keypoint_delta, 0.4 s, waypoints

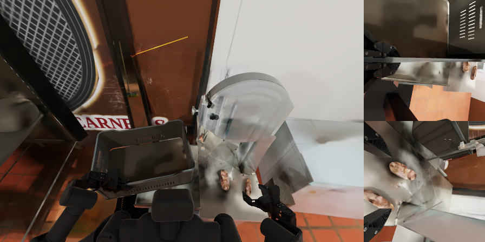R 396 932 319, -30 58 76, 94 3 35, 108. L -289 929 324, 63 77 13, 20 0 -98, 10. Camera 1602, 0 74 67, 100 0 0

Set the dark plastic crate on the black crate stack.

L501501497506500467492499534
